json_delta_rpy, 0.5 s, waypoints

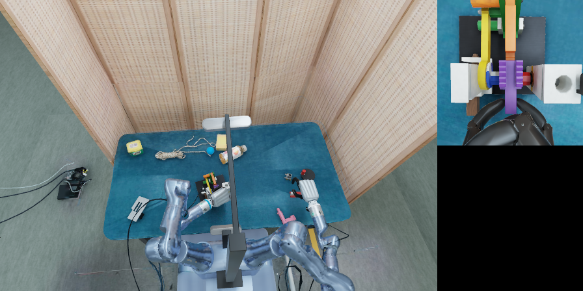R 318 -365 193, 36 71 -60, 85 0 52, 27, tips -31 99 111, -51 119 133, -52 87 95, -55 85 65, -70 83 53. L 342 21 89, 30 7 -95, 24 -97 1, 13, tips 18 102 109, 43 110 135, 38 76 82, 48 74 63, 62 70 51. Camera -181 36 1406, 54 -2 -84, -6 -100 -1

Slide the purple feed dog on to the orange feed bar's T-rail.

{"right": {"position": {"x": 0.0, "y": -0.1, "z": 0.2}, "grip": 0.32, "index": {"index_x": 0.1, "index_y": -0.5, "index_z": -0.2}}, "left": {"position": {"x": -8.1, "y": -2.9, "z": -1.2}, "rotation": {"roll": -0.2, "pitch": 0.1, "yaw": -0.1}, "grip": 0.00, "thumb": {"thumb_x": 0.2, "thumb_y": -0.1, "thumb_z": 0.4}, "little": {"little_x": -0.1, "little_y": 0.0, "little_z": -0.2}}}
